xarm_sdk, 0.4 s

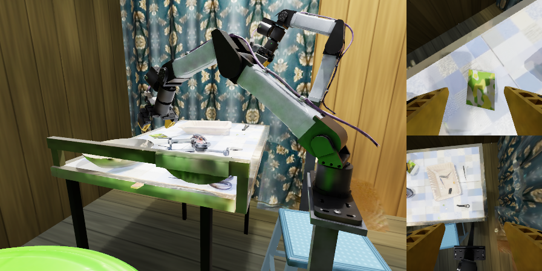R 278 -351 306, 48 2 -87, 1 -100 -2, 93. L 586 104 62, 51 -25 -82, -46 -89 -2, 86. Camera 77 784 227, 40 -89 -24, -91 -41 0
right.set_servo_cartesian([278.4, -350.5, 305.8, -178.9, -29.0, 0.1])
right.set_gripper_position(850)
left.set_servo_cartesian([586.5, 104.1, 62.3, -178.5, -34.6, -28.4])
left.set_gripper_position(788)

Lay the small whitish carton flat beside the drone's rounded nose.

left.set_servo_cartesian([578.3, 98.6, 37.5, -180.2, -33.3, -32.0])
left.set_gripper_position(790)
